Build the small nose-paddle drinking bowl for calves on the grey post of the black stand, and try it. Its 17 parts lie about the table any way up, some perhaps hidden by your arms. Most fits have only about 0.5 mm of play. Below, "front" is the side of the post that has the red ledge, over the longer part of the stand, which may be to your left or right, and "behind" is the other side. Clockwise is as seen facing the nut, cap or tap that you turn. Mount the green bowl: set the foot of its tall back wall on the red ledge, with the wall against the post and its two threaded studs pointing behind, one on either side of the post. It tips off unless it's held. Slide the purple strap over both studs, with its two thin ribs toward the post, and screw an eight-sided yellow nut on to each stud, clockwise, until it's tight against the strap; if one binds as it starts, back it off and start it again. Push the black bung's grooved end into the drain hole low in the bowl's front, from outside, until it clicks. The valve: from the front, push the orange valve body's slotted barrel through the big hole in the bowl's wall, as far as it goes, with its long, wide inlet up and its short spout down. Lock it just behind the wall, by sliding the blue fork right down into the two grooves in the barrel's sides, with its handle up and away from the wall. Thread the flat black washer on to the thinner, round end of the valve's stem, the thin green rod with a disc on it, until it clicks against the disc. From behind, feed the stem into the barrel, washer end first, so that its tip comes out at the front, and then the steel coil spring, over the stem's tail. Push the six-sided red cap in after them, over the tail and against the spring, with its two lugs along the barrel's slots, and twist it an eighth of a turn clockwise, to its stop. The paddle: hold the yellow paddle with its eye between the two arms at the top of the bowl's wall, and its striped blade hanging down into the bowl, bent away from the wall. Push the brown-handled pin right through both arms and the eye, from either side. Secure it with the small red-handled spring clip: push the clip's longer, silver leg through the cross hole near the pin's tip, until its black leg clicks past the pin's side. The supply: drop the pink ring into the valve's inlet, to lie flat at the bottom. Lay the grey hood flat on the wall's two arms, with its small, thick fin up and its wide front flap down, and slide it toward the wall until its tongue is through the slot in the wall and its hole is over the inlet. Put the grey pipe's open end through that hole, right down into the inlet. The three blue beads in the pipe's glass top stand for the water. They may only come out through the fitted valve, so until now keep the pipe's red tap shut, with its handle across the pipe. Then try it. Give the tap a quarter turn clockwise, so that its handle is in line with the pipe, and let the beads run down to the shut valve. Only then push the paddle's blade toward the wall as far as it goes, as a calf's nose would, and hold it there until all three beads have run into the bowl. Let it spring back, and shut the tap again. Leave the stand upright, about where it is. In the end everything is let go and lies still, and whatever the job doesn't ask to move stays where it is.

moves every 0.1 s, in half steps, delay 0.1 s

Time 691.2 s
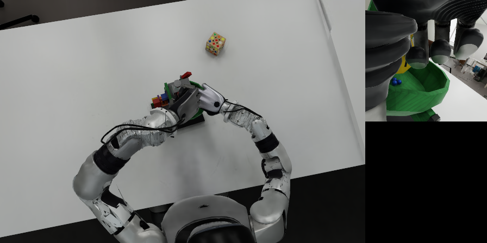C576 R519685316480592534586534460084e575673264 L504648307471569567595511530006e457632253

R480502486498492500500
R476500486498492500500
R478500486500492500500
R479500484500492502500
R479500484500490502500
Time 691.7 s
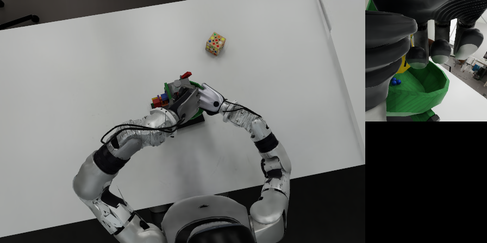C576 R519685317481592534586532460084e575673265 L504647307471569567595511530006e457632253

R480500484500490502500
R479500484500490502500
R479500484500490502500
R479500484500490502500
R480500484500490502500
R479500484500490502500
R479500484500490502500
R479500484500490502500
R479500484500490502500
R479500484500490502500
R479500484500490502500
R480500484500490502500
R479500484500490502500
R479500484500490502500
R480500484500490502500
R479500484500490502500
R479500484500490502500
R479500484500490502500
R479500484500490502500
R479500484500490502500
R490502488500490502500
R499504492500490500500
R509504494500490500500
R515504497500490500500
R522502500500494500500
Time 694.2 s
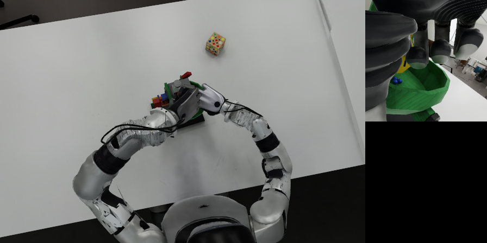C576 R520686316480592534586533462084e576672264 L504648307471569567595511530006e457632253

R528500505
R526496505
R524496504
R520494504
R514494502
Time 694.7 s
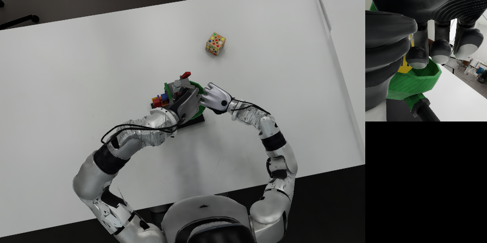C576 R525686317479592533587533464084e578670264 L504648307471569567595511530006e457632253

R512494502
R513492504
R517490505500500498500
R519490507
R513490506
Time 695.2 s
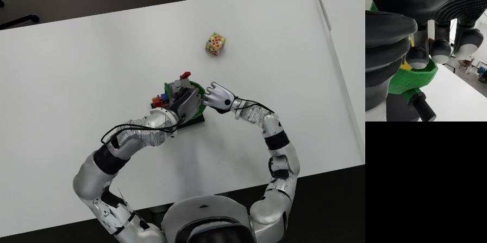C576 R527686318480592533588532465084e579669264 L504648307471569567595511530006e457632253

R508492503
R506492503
R506490503
R506492503
R504492503
R502494502
